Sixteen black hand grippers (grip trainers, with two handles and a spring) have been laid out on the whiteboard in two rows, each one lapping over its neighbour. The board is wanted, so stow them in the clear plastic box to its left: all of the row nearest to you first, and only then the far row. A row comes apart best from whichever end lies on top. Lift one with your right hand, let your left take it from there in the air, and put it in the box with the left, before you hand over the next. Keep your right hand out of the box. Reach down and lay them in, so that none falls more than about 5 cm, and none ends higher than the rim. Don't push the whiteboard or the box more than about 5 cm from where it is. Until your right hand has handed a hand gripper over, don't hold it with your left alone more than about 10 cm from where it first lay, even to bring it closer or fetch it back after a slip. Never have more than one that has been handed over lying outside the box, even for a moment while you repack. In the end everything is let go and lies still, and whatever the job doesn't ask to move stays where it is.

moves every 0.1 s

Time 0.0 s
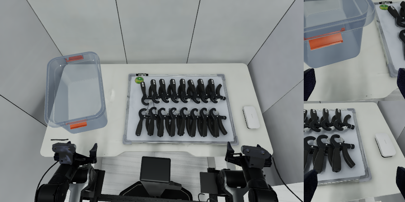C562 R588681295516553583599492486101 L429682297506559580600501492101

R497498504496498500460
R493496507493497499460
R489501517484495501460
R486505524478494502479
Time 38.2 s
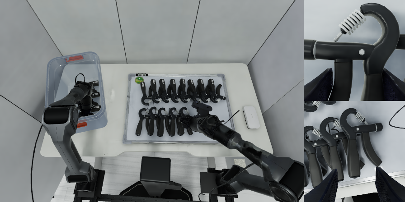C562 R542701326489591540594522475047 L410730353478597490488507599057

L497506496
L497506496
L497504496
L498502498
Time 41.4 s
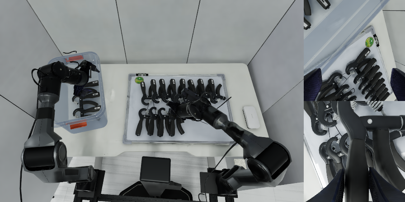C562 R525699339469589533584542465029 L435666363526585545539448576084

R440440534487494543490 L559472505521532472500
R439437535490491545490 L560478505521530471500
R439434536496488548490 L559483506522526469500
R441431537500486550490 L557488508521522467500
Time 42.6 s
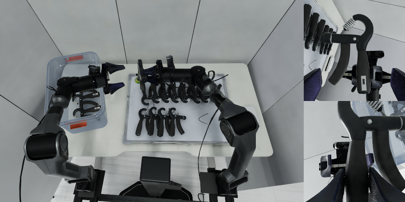C562 R488661366403517515512595472029 L468661366587526542513406532084

R499489499502498504490 L504493502503501498500
R499489499502498504490 L504493502503501498500
R500491500501498503490 L504493501503501499500
R500494500 L503494500
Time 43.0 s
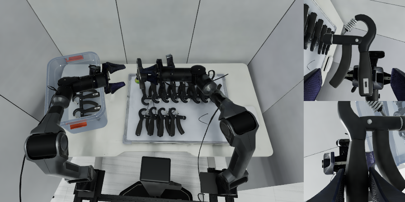C562 R488659366402514514510596474029 L469661366588525541512406530084

R501498501 L501496500
L500496501
L500497500
hold
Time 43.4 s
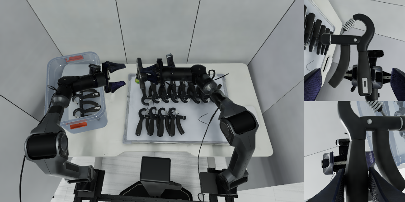C562 R488659366402514514510596474029 L469660366588524542512405529084

hold
hold
L507502502499500500500
L514504505
L528508512497499500500
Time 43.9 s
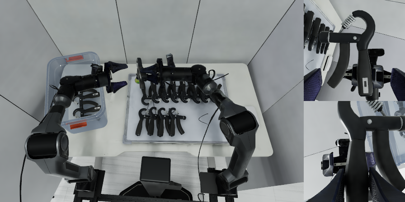C562 R488659366402514514510596474029 L473660366588524540513405529084

L537512518496498500500
L540514520496498499500
L538514519496497499500
L527511515497497500500
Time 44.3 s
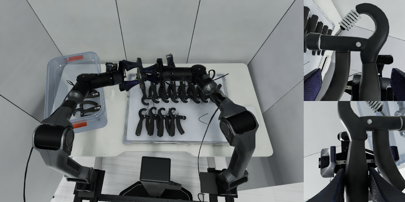C562 R488659366402514514510596474029 L486664371588525540513406532084

L517507512
L507504508499498500460
L502503505499499500460
L500502503499499500460
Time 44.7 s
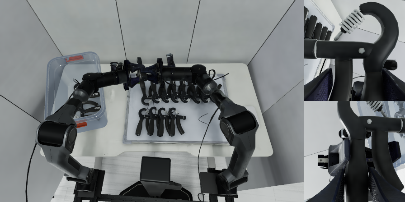C562 R488659366402514514510596475029 L489665373588526541512406533057

L500501502500499500460
L499502502500499501460
L499502502500499501460
L499501502
L499501502
R499500499500500500519 L500501502
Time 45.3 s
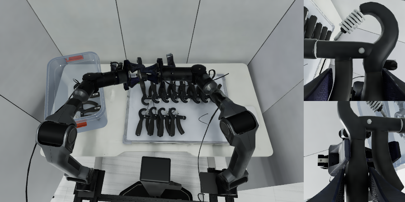C562 R488659366402514514510596475030 L489665373588526541512406533057

R500500499500500500519
R500500500500500500515
L500498498
L501497497
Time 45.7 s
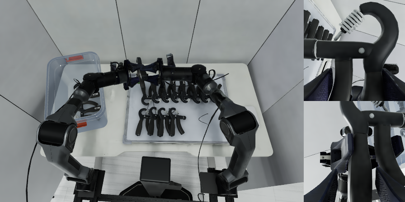C562 R488658366402514514510596473046 L489666374587527542513407534057

L501497497
L501497497
L501497497
L501497497
R504500500 L496496496
R507500499 L490495496
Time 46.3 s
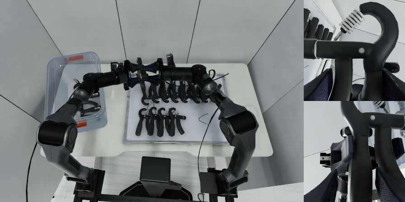C562 R488658366402514514510596474046 L489666373587527541513407533057

R514501495500500498500 L475495497497498504490
R520503493499500495500 L462495499494496508490
R525511485497500488500 L443498506488490515490
R528518479495500482500 L431500511484486521490
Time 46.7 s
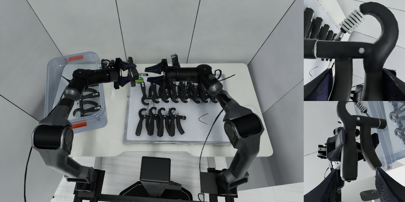C562 R494659363403520514516595474046 L476665374582539543521411540057

R529529470494501473500 L420503517481478526490
R530537466493503467500 L414506520480471529490
R531544464494505462500 L411509522480464528490
R532548465496508459500 L410511523482460527490
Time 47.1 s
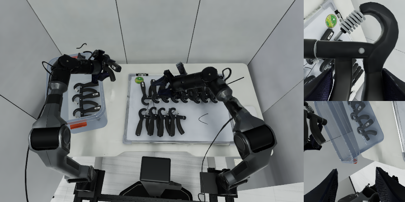C562 R504668350416553511547582467046 L450665380550570551532430564057

R534550464501509459500 L412517524484456525490
R536549465504510459500 L413521524486455524490
R537548466510508460500 L416523523490454523490
R538547467514506461500 L420522523493455523490
